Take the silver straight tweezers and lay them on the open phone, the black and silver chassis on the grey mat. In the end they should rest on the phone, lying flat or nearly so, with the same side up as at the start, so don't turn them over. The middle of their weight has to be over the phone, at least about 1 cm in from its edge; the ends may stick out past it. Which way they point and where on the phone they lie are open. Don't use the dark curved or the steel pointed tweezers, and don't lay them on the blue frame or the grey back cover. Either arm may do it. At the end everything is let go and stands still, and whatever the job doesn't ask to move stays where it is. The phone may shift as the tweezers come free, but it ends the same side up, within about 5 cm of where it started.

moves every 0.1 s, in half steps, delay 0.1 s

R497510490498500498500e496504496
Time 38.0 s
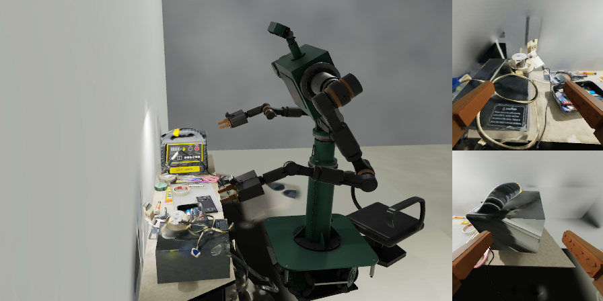C519 R491660803407535488487499599072e633645820 L496665589407533487487502599072e639657609

R493538459495498491500e484514484
R490574412494494483500e467526470
R487596368493490477500e451534454
R486602333493488475500e436538445
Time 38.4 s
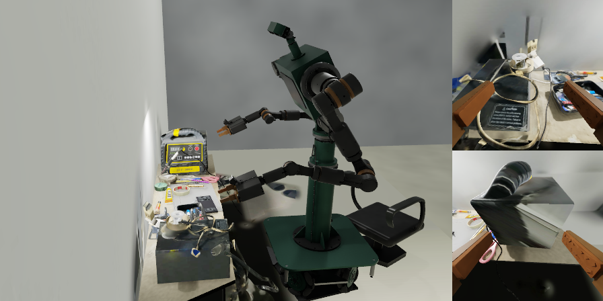C519 R489675786413545482482505598072e627649815 L496665589407533487487502599072e639657609

R490602302495484475500e423540435
R496590284501480476500e413536428
R502572283506478481500e406530423
R505550291513478487500e404520423
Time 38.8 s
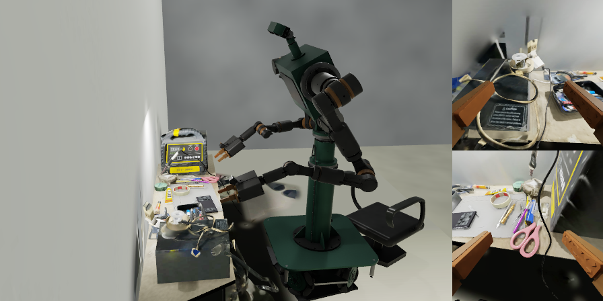C519 R489696742426560471470509595072e610656801 L496665589407533487487502599072e639657609

R507530314519482494500e406510423
R503510343520484500500e415502428
R498500373521486506500e425496435
R495490405519490510500e438492447
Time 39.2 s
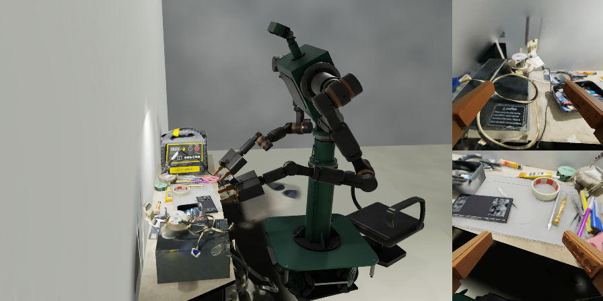C519 R490701708430566472458495591072e593658787 L496665589407533487487502599072e639657609

R495488435515494508500e454492461
R494486461509496507500e473494475
R496490485e491496489
R498496498
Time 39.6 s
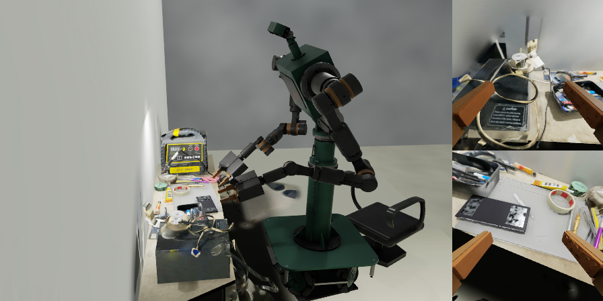C519 R489700699428565474455486588072e585657781 L496665589407533487487502599072e639657609

R500496500
R500494500
R498496500
R498496500
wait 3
R491502493500498496495
R479504488501494494495
R473500487500490496500
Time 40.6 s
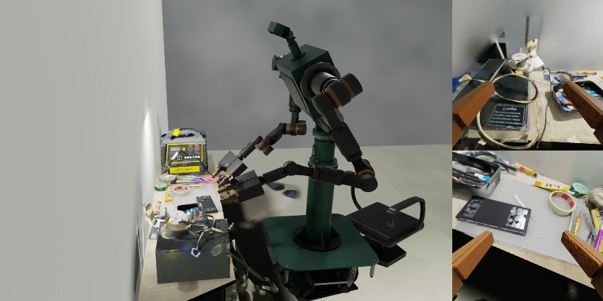C519 R487700698430566473453486587069e583657780 L496665589407533487487502599072e639657609

R475502487501490494500
R475504489501492494494
R473504487501492494494
R473504487501492494500
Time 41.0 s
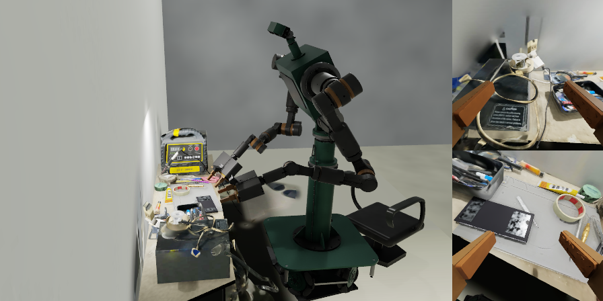C519 R482701695436570469447488584064e576656779 L496665589407533487487502599072e639657609

R475502487500490496500
R475504489502490496493
R473506489503492494493
R473504487501492494500
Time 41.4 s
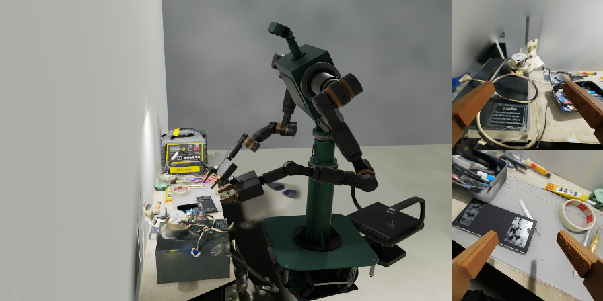C519 R477703692441573466441489580058e568655778 L496665589407533487487502599072e639657609

R475502487501490494500e442492512
R475506487501490494493e436490517
R471506491502492496494
R473506489502492496500
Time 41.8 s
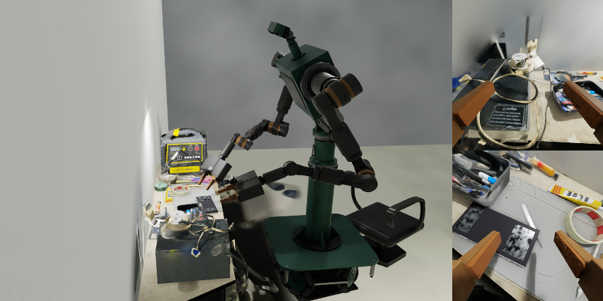C519 R472704690447576462435492575053e557652779 L496665589407533487487502599072e639657609

R473506487500490496500e447482506
R477506489501492494493e445482510
R474506495502492496493
R479504492500492496500
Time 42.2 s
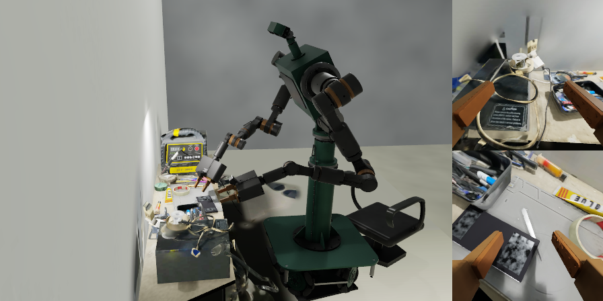C519 R467705687453578459430495571048e548649779 L496665589407533487487502599072e639657609

R483506492500494496500
R483504492502494498500e459480504
R487502492e461482510
R484504498502496498494
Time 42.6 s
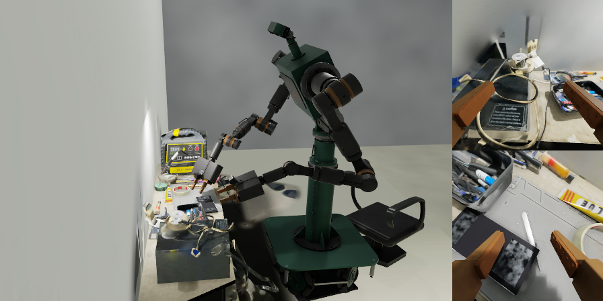C519 R464706685456579458427495568047e542646778 L496665589407533487487502599072e639657609

R488506497500496496494
R489504495500496498500
R491504495
R492502497500496498500e473484505
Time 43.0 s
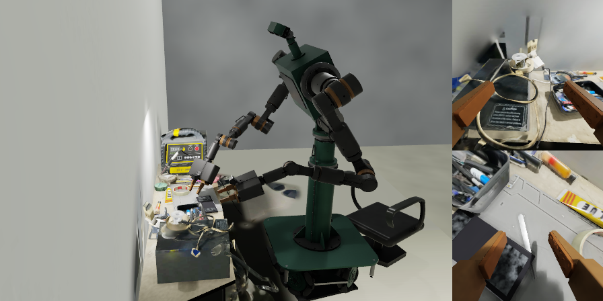C519 R462708685459580457425497566043e537643778 L496665589407533487487502599072e639657609

R492502497e469482509
R488502501
R492504497502498500500
R494502497500496498500
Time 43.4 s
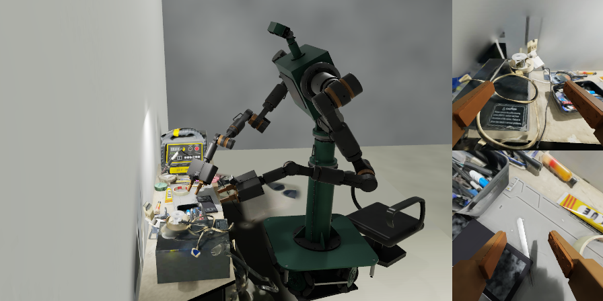C519 R461709684461581457424497565043e534640778 L496665589407533487487502599072e639657609

R494502497
R494502497
R494502497500498498500e478484502
R496502498e475482503
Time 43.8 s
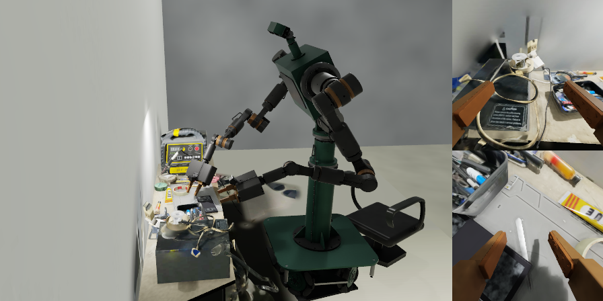C519 R461709682463581455422500563043e532639777 L496665589407533487487502599072e639657609

R490502503502498500500
R494504499
R496504498500498498500
R494502497
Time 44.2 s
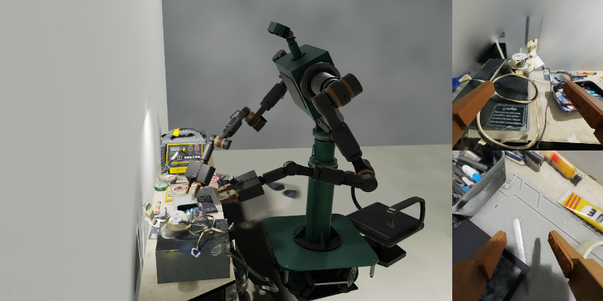C519 R459710683464582455421500562043e530637777 L496665589407533487487502599072e639657609

R494502497500498500500
hold
hold
hold
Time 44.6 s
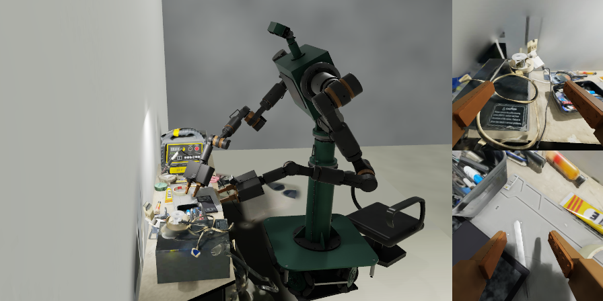C519 R458710682464582455421500561043e530636776 L496665589407533487487502599072e639657609

hold
R500502500
R502504498
R502506498
R502506498
R504506498500498498500
R504506498
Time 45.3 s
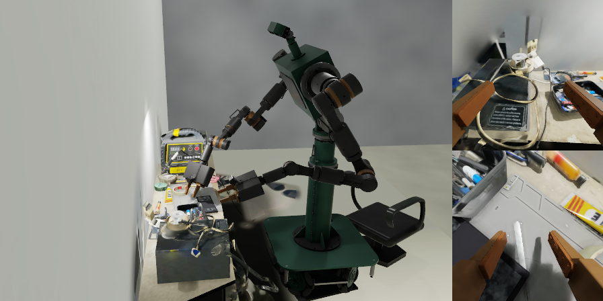C519 R459711682465582455421500561043e530636775 L496665589407533487487502599072e639657609

R502506498
R502506498
R502506500
R502506500
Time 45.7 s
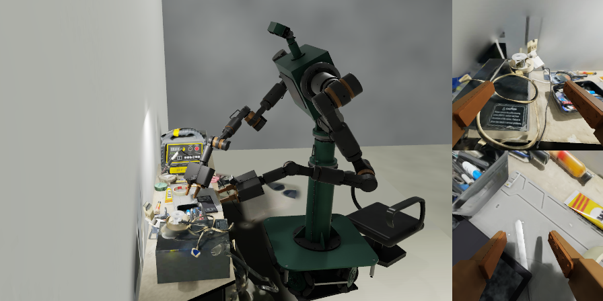C519 R459712682465582455421500561043e530635774 L496665589407533487487502599072e639657609

R502506498502498500500
R500506498e492494501
R500506498e494496503
R500506500
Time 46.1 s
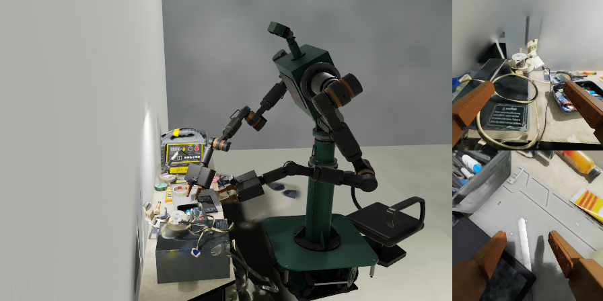C519 R460714681466582455420500560043e530635774 L496665589407533487487502599072e639657609

R502504500
R500504500
R500506500
R500508500
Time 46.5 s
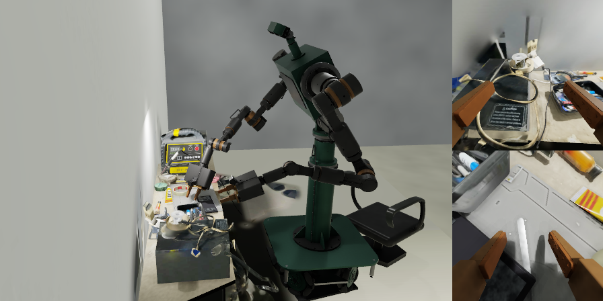C519 R459715682466582455420499560043e530635773 L496665589407533487487502599072e639657609

R500506500
R500506500
R500506500
R500506500
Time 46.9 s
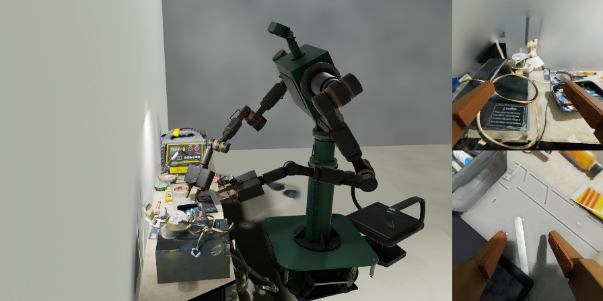C519 R459716681466582455420499560043e530635772 L496665589407533487487502599072e639657609

R500506500
R500508500
R502508500
R500506500
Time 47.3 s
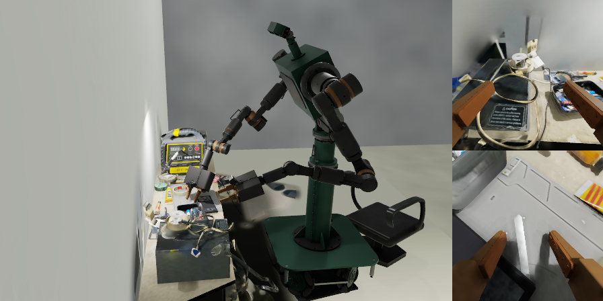C519 R459717681466582455420499560043e531634772 L496665589407533487487502599072e639657609

R500506500
R500504500
R500504500
R500504500
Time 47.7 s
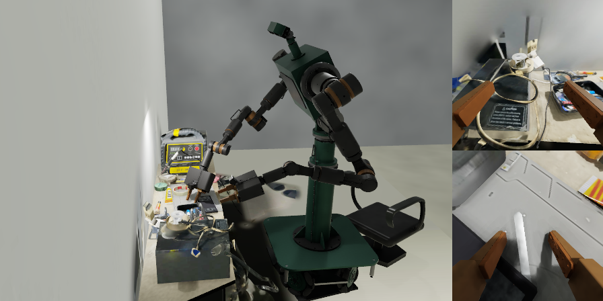C519 R459719681466582455420500560043e531634771 L496665589407533487487502599072e639657609

R500504500
R500500500
R500500500
hold
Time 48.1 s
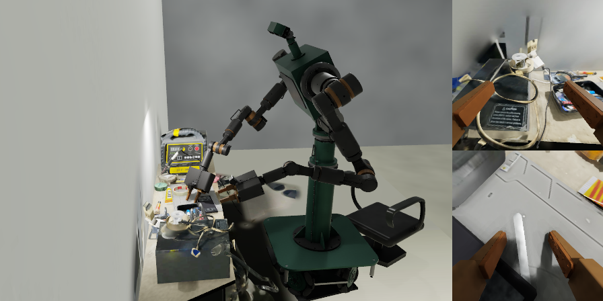C519 R459719681466582455420499560043e531634771 L496665589407533487487502599072e639657609

hold
R500500500500500500495
R500500500500500500495
R500500500500500500491
R500500500500500500491
R500500500500500500491
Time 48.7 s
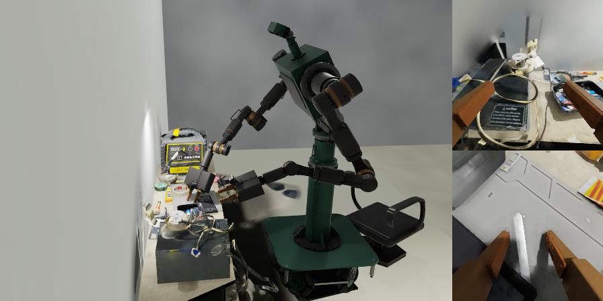C519 R459719681466582455420499560032e531634771 L496665589407533487487502599072e639657609

R500500500500500500491
R500500500500500500491
R500500500500500500491
R500500500500500500491
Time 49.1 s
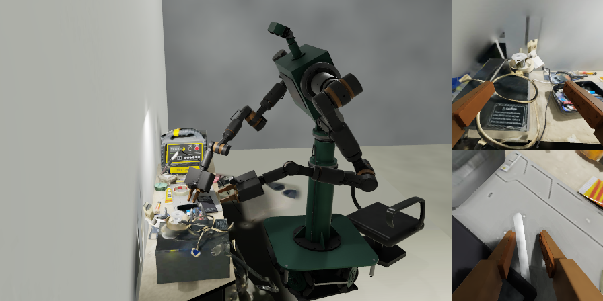C519 R459719681466582455420499560020e531634771 L496665589407533487487502599072e639657609

R500500500500500500491
R500500500500500500492
R500500500500500500493
R500500500500500500495
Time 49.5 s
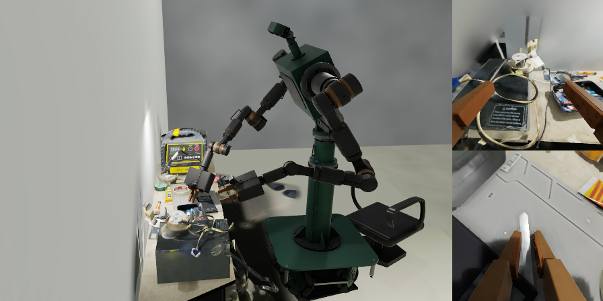C519 R459719681466582455420499560008e531634771 L496665589407533487487502599072e639657609

R500500500500500500495
R500500500500500500495
R500500500500500500495
R500500500500500500495
R500500500500500500505
hold
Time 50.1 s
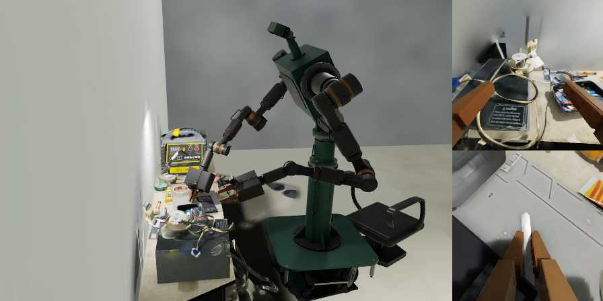C519 R459719681466582455420499560007e531634771 L496665589407533487487502599072e639657609

hold
hold
hold
R498498502504500504500
R495496506507500511500
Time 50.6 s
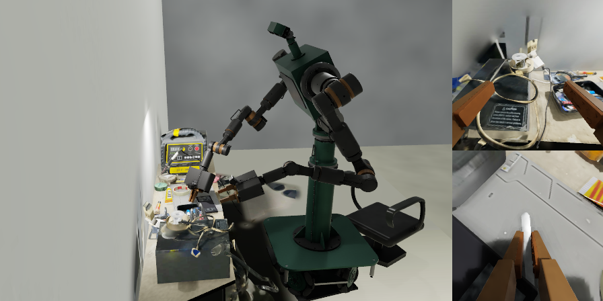C519 R459719682464582456420498560007e531634771 L496665589407533487487502599072e639657609

R495496511509500513500
R492498513511500513500
R495498511507500509500
R495496509503500506500e494502513
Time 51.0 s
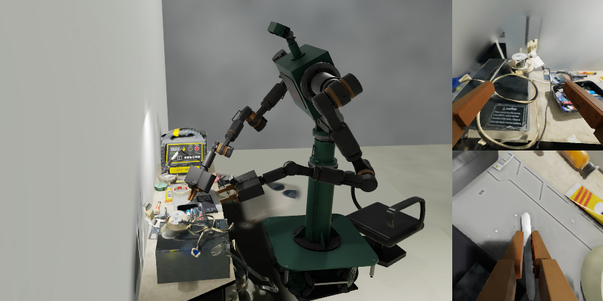C519 R458717683457581461421487560007e531635773 L496665589407533487487502599072e639657609

R493496511503500506500
R493496511505498507500
R495498506
R497490506
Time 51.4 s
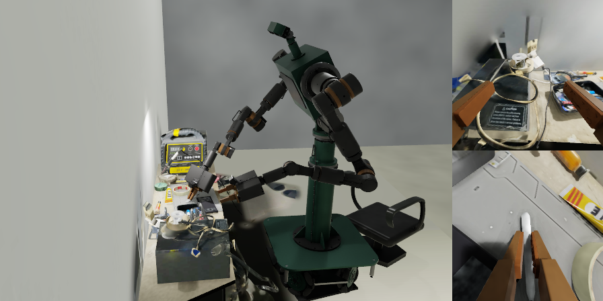C519 R457717685455581462421483559007e530636775 L496665589407533487487502599072e639657609

R495480508
R495476506498500498500
R498476502495500493500
R498486502
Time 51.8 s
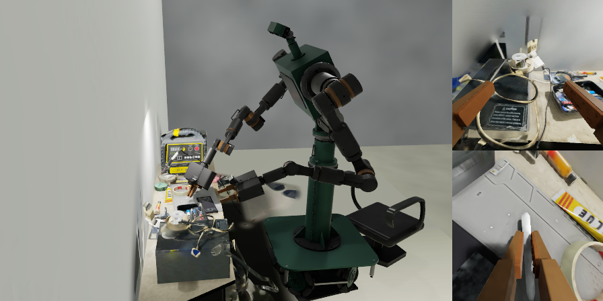C519 R457713686456581461420485559007e529636778 L496665589407533487487502599072e639657609

R498496500
hold
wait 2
R511500495500500500509
R521500488498500498500
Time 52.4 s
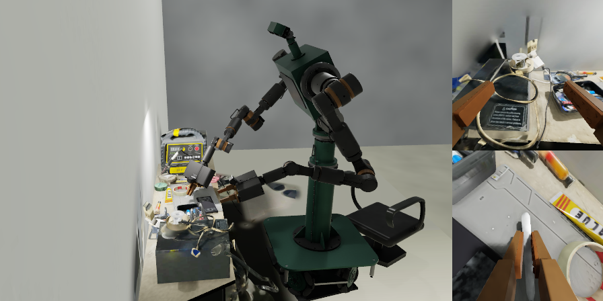C519 R456712686457581461421486559007e528636778 L496665589407533487487502599072e639657609

R524500483
R524500483496500496500
R524502485
R522502486498500498500
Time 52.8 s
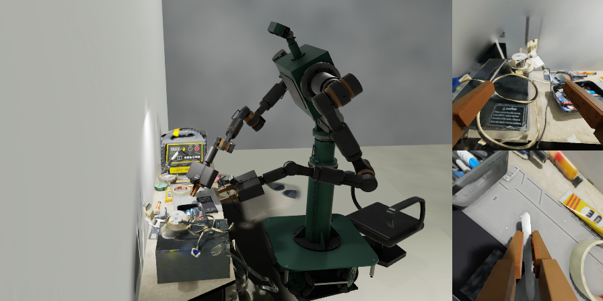C519 R461712683459582459420489560007e530637778 L496665589407533487487502599072e639657609

R524502483496500496500
R524502485
R515500492
R513502491498500498500
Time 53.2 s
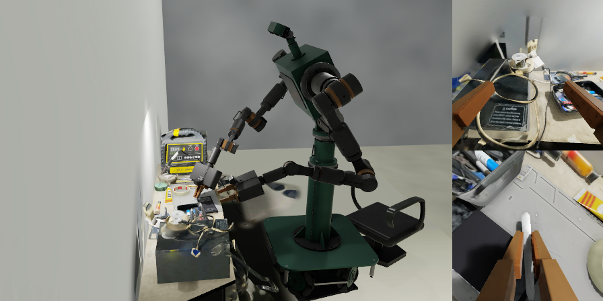C519 R466713680460582458420492560007e531638777 L496665589407533487487502599072e639657609

R515502488
R513502489498500498500e515506490
R513502491e515508492
R515504492498502496500
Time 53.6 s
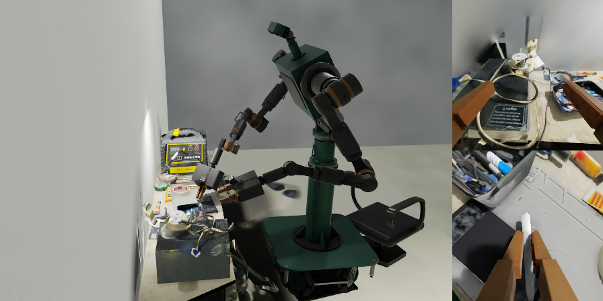C519 R469713678462582457420494560007e533639776 L496665589407533487487502599072e639657609

R515504490
R509502493
R509502495498500498500
R509502493
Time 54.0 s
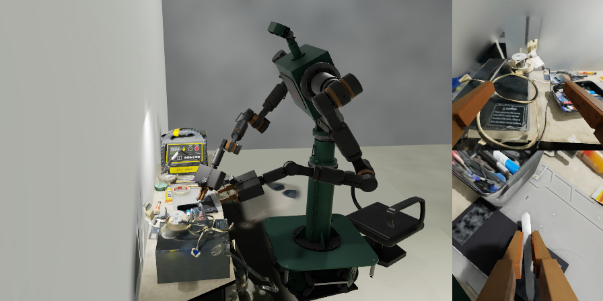C519 R471713676463582457420495560007e535639775 L496665589407533487487502599072e639657609

R509504495
R509504495
R509504495498500498500
R507502495
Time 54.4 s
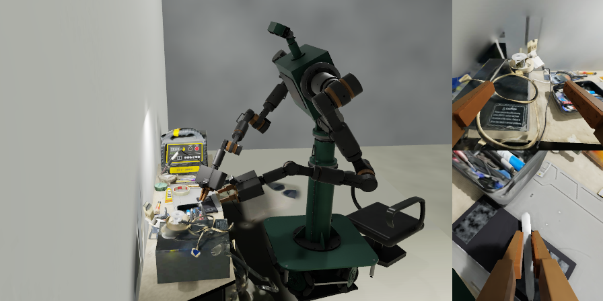C519 R473714675463582456420496560007e535640774 L496665589407533487487502599072e639657609

R502502496
R504504496
R504504498
R504504498
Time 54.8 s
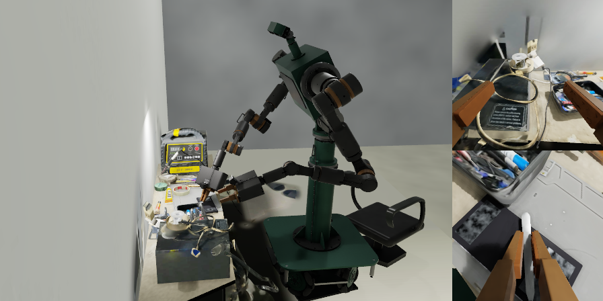C519 R474715675464582456420497560007e536640774 L496665589407533487487502599072e639657609

R504504496498500498500
R504504496
R504504498
R504504496
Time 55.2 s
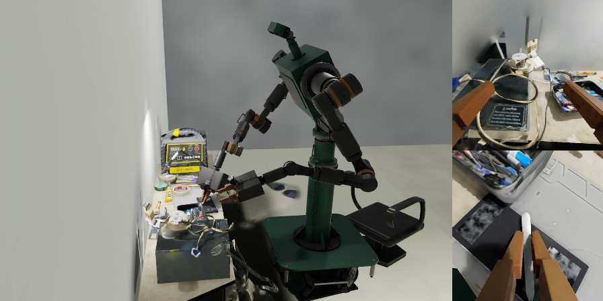C519 R474716674464582455420498560007e536640773 L496665589407533487487502599072e639657609

R504504496
R502504498
R502504500
R502504500
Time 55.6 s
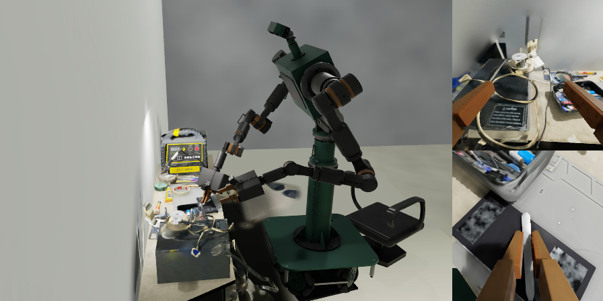C519 R475717674465582455420499560007e537640773 L496665589407533487487502599072e639657609

hold
hold
hold
hold
R498500500498500498515
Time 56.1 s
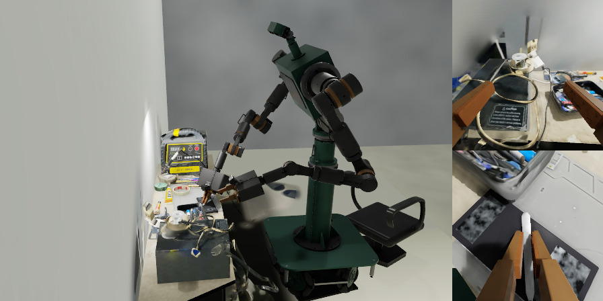C519 R475717674465582455420499560007e537640773 L496665589407533487487502599072e639657609

R500500500498500498515
R500500500500500500508
hold
hold
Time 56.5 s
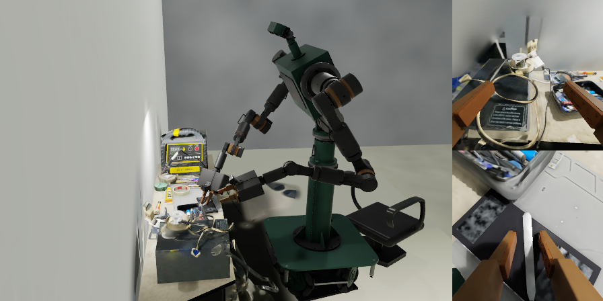C519 R476717674465582455420499560022e537640773 L496665589407533487487502599072e639657609

hold
R500486502
R502472504
R509452511
R516440522
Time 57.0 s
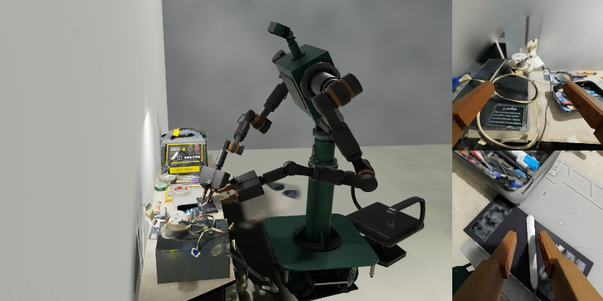C519 R477711674466582455420499560022e536641777 L496665589407533487487502599072e639657609

R519440526
R519446528
R514466518e512516519
R507482509e515512506
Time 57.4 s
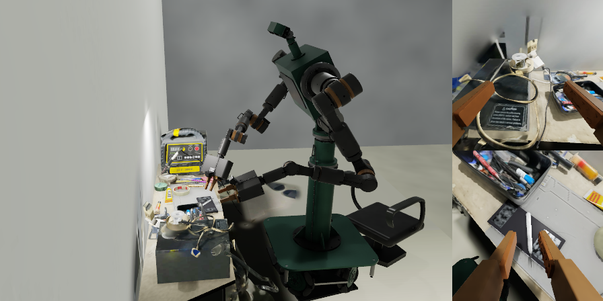C519 R480700680465582455420499560022e535643784 L496665589407533487487502599072e639657609

R506494503
hold
hold
hold
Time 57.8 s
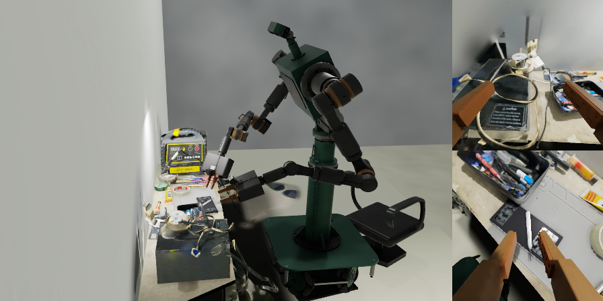C519 R481700680466582454420500560022e536644784 L496665589407533487487502599072e639657609

hold
hold
hold
hold
